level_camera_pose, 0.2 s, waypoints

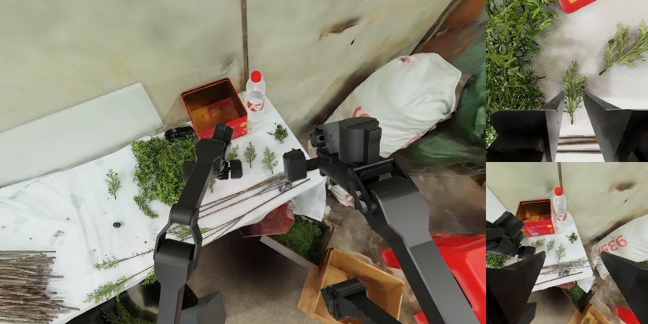R 165 493 263, -18 67 72, 97 -1 25, 86. L -111 752 291, -19 97 11, 98 18 12, 27. Camera 769, 0 91 42, 100 0 0
R541623316482567572597499525086 L472688323481597511598518512027

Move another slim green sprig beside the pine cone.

L472687323480597511598518512021
